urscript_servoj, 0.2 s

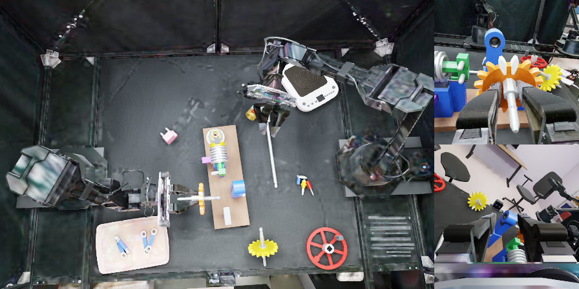R joints -42 18 9 64 111 19, 68 -118 241, -96 18 -19, 3 79 61, 28. L joints -27 16 63 -27 -83 -2, -89 85 133, 1 -100 3, -99 0 15, 15. Camera -158 24 1053, 23 -1 -97, -4 -100 0
servoj([-0.7317, 0.3203, 0.1589, 1.1156, 1.9347, 0.3231]) # right
rq_move(125) # right
servoj([-0.4728, 0.2848, 1.1027, -0.4757, -1.4448, -0.0364]) # left
rq_move(186) # left

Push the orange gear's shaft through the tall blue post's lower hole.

rq_move(121) # right
servoj([-0.4491, 0.4104, 1.0626, -0.4849, -1.5043, -0.0572]) # left
rq_move(255) # left
